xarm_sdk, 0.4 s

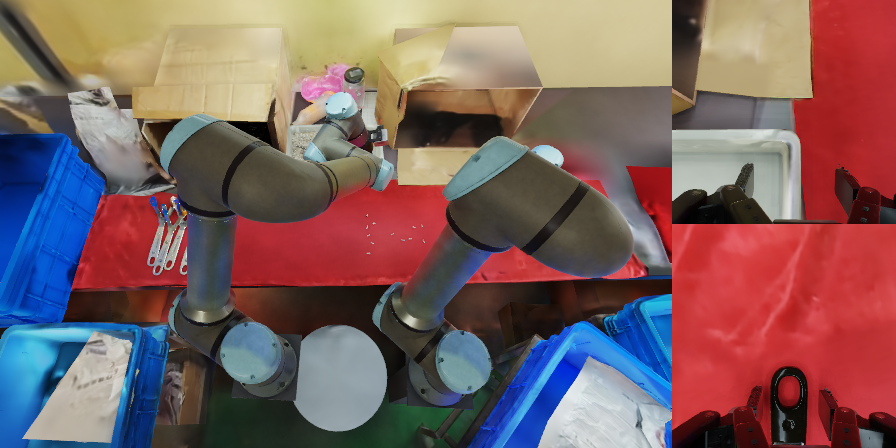R 441 -430 17, -1 1 -100, -98 21 1, 49. L 599 -46 63, 10 -33 -94, -100 -4 -9, 69. Camera -121 35 1002, 48 2 -88, 4 -100 0
right.set_servo_cartesian([440.8, -429.9, 17.3, 179.5, 0.3, -102.4])
right.set_gripper_position(472)
left.set_servo_cartesian([599.1, -46.3, 62.9, -174.5, -19.7, -89.4])
left.set_gripper_position(674)

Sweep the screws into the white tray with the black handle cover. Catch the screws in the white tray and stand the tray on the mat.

right.set_servo_cartesian([441.0, -430.5, 15.0, 179.7, 0.1, -102.4])
right.set_gripper_position(84)
left.set_servo_cartesian([598.7, -45.0, 42.6, -174.5, -19.7, -89.3])
left.set_gripper_position(89)
